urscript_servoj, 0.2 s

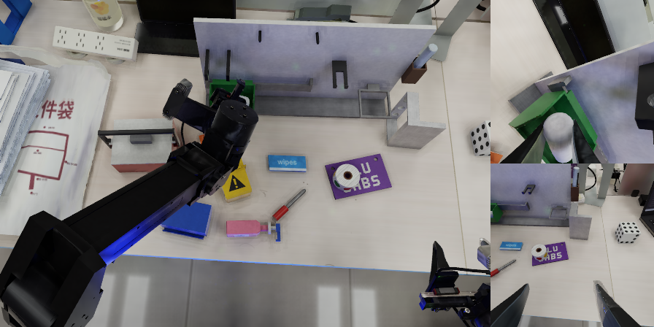R joints -1 25 34 -36 -6 -4, 234 -295 207, 86 7 -50, 9 -100 0, 67. L joints -35 122 82 5 -35 -83, 515 75 87, 85 11 -51, 50 -45 74, 24. Camera 162 13 759, 31 1 -95, 5 -100 1
servoj([-0.0145, 0.4429, 0.5942, -0.6286, -0.1009, -0.0694]) # right
rq_move(61) # right
servoj([-0.6160, 2.1286, 1.4340, 0.0797, -0.6144, -1.4442]) # left
rq_move(184) # left

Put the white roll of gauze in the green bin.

rq_move(58) # right
servoj([-0.6158, 2.1300, 1.4396, 0.0811, -0.6025, -1.4430]) # left
rq_move(216) # left
